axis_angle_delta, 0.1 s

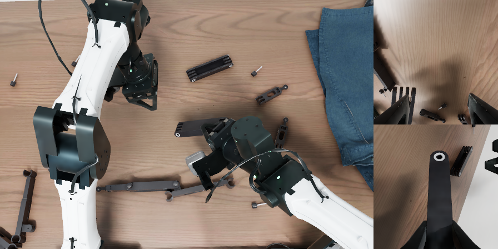R 291 -16 136, 60 56 -57, 43 37 82, 19. L 372 108 145, -25 -26 -93, 97 1 -26, 52. Camera 30 19 907, 34 1 -94, -2 -100 -2

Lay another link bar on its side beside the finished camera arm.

right position: -0.6 3.0 -1.4; rotation: 0.54 0.84 0.03 14.9; gripper: 0.7
left position: 0.1 0.6 -0.9; rotation: 0.55 0.80 0.23 1.8
